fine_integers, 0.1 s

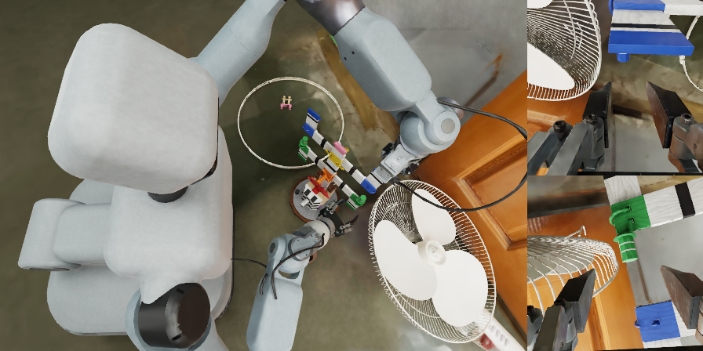R 440 62 383, 73 51 -45, -49 85 17, 57. L 526 139 510, 16 13 -98, -65 76 0, 29. Camera 159 -190 1290, 1 38 -93, 100 -3 0
43966,6180,38347,-4317,20274,5027,5675,52630,13902,50977,-10297,27592,1015,2869

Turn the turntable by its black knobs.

45824,694,30634,-2533,22059,4442,5808,52623,13900,50973,-10291,27600,1020,2986
